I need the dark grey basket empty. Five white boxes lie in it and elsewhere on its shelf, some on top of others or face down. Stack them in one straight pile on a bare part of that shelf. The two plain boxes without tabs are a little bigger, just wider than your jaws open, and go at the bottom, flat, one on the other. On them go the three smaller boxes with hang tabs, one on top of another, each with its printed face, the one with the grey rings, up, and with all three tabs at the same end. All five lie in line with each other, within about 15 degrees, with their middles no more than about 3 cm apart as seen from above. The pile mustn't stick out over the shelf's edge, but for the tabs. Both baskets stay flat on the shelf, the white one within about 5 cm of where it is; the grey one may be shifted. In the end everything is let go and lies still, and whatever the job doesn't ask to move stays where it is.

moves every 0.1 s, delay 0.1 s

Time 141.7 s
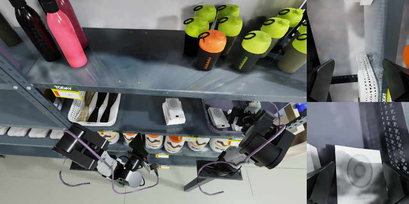C556 R619696364508546588600500491086 L484685324550508586495600494087

R495503498
R494503498501499500460
R494503497501499500460
R494503497501499500460
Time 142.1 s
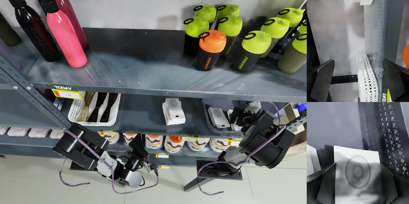C556 R620696364509546588600500490073 L484685324550508586495600494087

R494504497501499500460
R494503497501499500460
R492500504
R491497511
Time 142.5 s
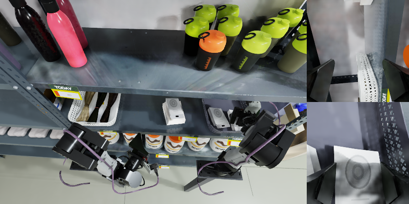C556 R620696364509546588600500490073 L484685324550508586495600494087

R491485515
R494472517
R496456518
R494445518502500501490
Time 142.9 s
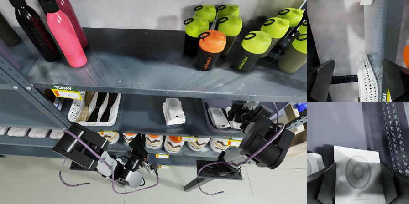C556 R618690369508546589600499492073 L484685324550508586495600494087

R478458515503498502490
R465478510502498503490
R454496506501497504490
R468501502501499504490
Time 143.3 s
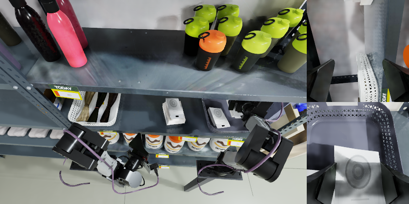C556 R610677377504541591600498497073 L484685324550508586495600494087

R473495499504503503490
R473486500509505501490
R464477502513505500490
R475478503513505499490
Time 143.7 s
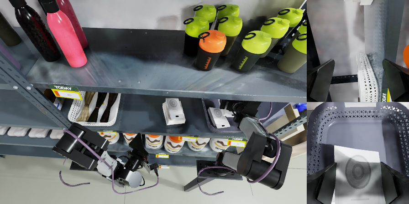C556 R598676377502540592600500498072 L484685324550508586495600494087

R480475500515507500490
R479473495516508501490
R473472493517507502490
R472471489518506504490
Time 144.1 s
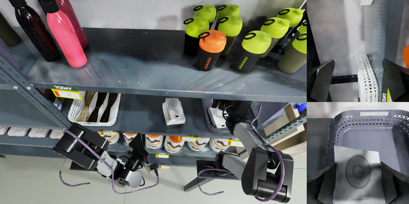C556 R587671377504531595600500496072 L484685324550508586495600494087

R475475485517507506490
R477480482516507507490
R475483481514506508490
R474487480512505508490
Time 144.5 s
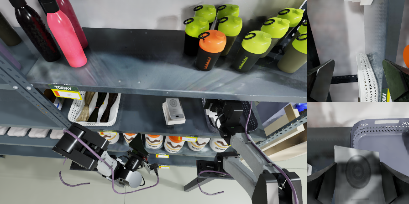C556 R576666372503520598600504496072 L484685324550508586495600494087

R472490478511504509490
R484494484508505507490
R485497487505504505490
R480498490503502504490
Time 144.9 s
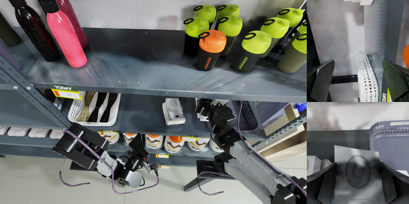C556 R565664367501513599600509498072 L484685324550508586495600494087

R468498488501498503490
R477498491501500503490
R478494497501500501490
R474488502501500500490
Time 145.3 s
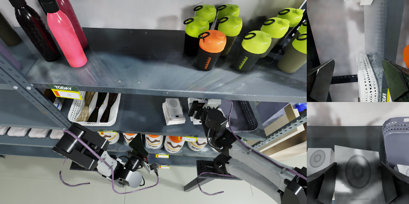C556 R555666363495516599600508504072 L484685324550508586495600494087

R467484503501497500490
R463484505501497499490
R467486506501497499490
R470486507501498500490
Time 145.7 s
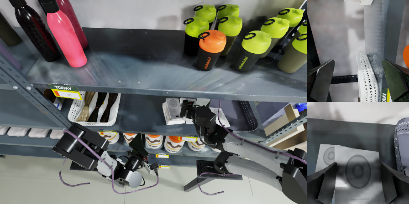C556 R541665365489521597599501511072 L484685324550508586495600494087

R482488506
R486489505502500502490
R486492504502500501490
R484492504
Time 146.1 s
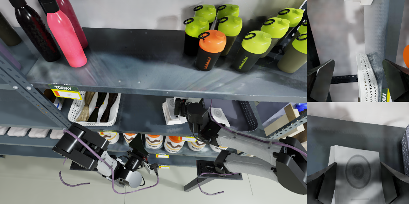C556 R536664366488522597599499512072 L484685324550508586495600494087

R485492504502499501490
R488490504502499502490
R489488504503500503490
R489490503503499502490
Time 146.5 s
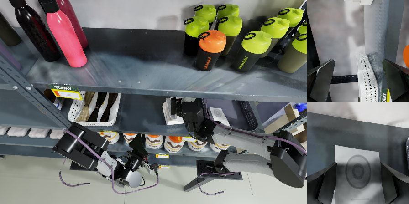C556 R532664367487524596599498514072 L484685324550508586495600494087

R489493503
R490493504
R491490504503500503490
R494487503504500504490
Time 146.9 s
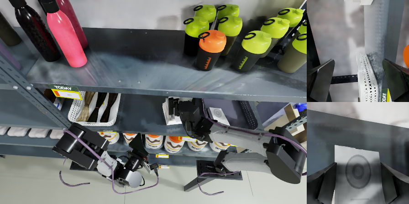C556 R530666368486526596599496516072 L484685324550508586495600494087

R496486503504501504490
R497488502504501504490
R497488502504501504490
R497489502503500503490
